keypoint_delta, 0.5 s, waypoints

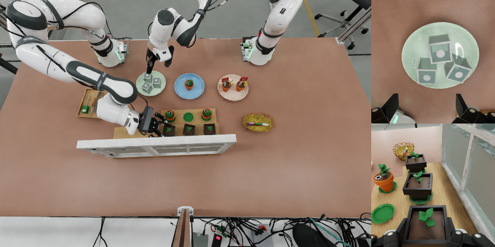R -107 810 246, 82 56 -14, -17 0 -99, 61. L -231 780 635, -41 91 4, -13 -1 -99, 86. Camera 935, -2 94 33, 100 2 0

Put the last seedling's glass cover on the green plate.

R500500500498499485503499514 L513483502495500505501499504
